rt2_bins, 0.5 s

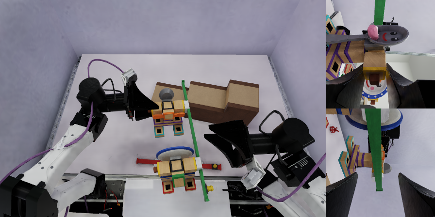R 104 -91 326, -7 100 0, -3 0 100, 67. L 191 69 324, 9 -100 1, 3 2 100, 31. Camera -110 32 836, 51 2 -86, 1 -100 -2

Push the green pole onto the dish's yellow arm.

0 133 137 126 131 124 132 46 128 128 128 128 128 128 255
